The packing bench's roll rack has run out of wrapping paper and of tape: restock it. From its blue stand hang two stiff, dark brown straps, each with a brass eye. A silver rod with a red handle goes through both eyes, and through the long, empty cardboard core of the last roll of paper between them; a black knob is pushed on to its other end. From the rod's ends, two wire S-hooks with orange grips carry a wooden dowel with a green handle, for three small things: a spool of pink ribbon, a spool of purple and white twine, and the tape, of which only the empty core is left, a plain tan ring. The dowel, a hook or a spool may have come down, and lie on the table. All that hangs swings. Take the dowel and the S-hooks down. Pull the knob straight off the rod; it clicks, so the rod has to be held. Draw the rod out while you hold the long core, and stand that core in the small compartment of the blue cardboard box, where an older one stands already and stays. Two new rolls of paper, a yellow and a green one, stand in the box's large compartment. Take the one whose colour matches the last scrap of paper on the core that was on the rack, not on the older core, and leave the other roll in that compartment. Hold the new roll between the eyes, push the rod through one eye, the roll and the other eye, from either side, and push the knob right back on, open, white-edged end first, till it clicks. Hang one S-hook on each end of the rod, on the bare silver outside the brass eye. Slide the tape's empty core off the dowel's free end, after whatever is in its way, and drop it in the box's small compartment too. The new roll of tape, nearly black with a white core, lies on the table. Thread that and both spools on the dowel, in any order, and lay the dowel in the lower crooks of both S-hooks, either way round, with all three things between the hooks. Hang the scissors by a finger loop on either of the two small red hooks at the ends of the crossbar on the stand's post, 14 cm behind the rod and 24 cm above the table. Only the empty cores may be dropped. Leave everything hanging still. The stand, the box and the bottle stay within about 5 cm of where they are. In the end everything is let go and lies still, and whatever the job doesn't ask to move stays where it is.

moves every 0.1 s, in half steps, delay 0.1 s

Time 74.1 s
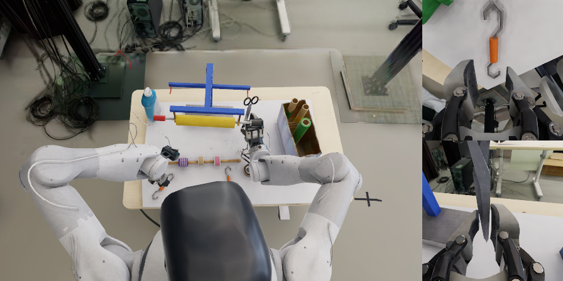C566 R542770400480501598598499520013e597707314 L453790329500600501583500445034e403672304

R499496502
R499496502
R499496502
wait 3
R500496504
R500492511
R501492518
R503496520501500498490
R502500522
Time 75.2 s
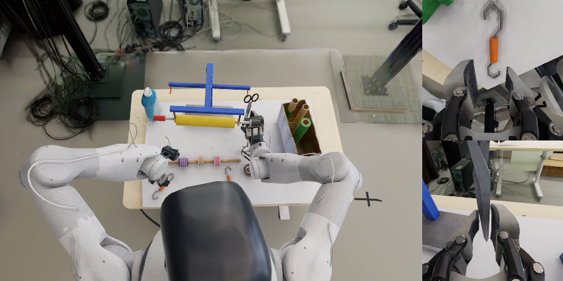C566 R542769402480501598598499520013e596706314 L453790329500600501583500445034e403672304

R501502524
R497506523501500503490
R494508519500500504490
R483514510500500515490
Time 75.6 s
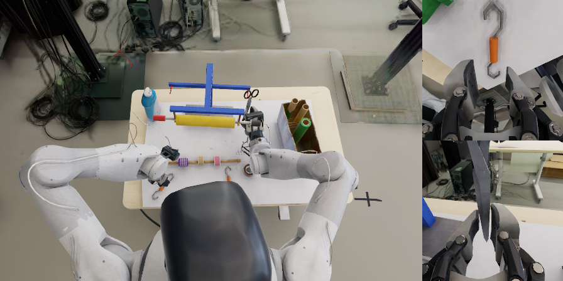C566 R542769407480500598598500520013e594708315 L453790329500600501583500445034e403672304

R473516504500500526490
R466520499499500530490
R468518500501500529490e490552498
R475516498502500522490e493544497
